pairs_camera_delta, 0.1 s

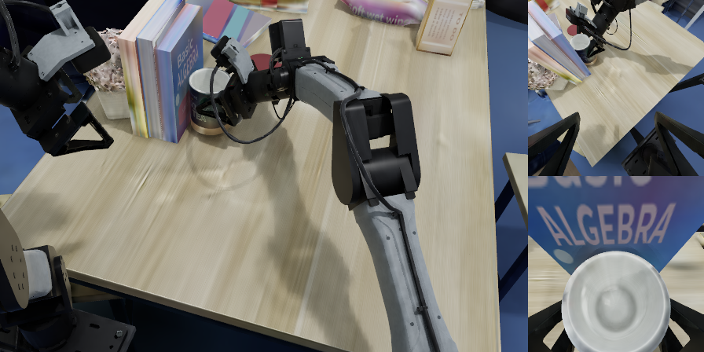R -101 -151 962, -89 8 45, 27 -70 66, 79. L -227 -77 649, 47 26 84, 57 64 -52, 98. Camera 696, 8 -66 -75

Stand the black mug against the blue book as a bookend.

R: position x=+0 y=+10 z=+9 rotation rx=-1.0 ry=+1.1 rz=-0.5 grip=-11 | L: position x=+0 y=+0 z=+0 rotation rx=-0.1 ry=+0.0 rz=+0.0
